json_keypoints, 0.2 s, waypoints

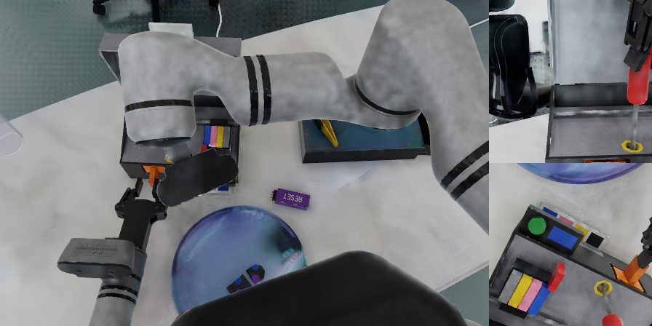R 438 38 184, 46 6 -89, -13 99 1, 20. L 395 97 84, 89 -36 -28, -38 -92 0, 27. Camera 101 10 725, 40 -14 -91, -34 -94 0
{"right": {"points": [383.3, 30.6, 291.0, 440.4, 18.6, 184.3, 435.4, 58.0, 184.6]}, "left": {"points": [288.2, 141.2, 117.1, 386.0, 75.6, 83.9, 403.9, 119.2, 84.1]}}

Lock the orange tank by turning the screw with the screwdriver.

{"right": {"points": [382.2, 43.4, 292.1, 436.9, 28.2, 185.5, 437.6, 54.8, 185.5]}, "left": {"points": [288.4, 141.3, 117.3, 386.0, 75.5, 84.1, 404.2, 119.9, 84.4]}}
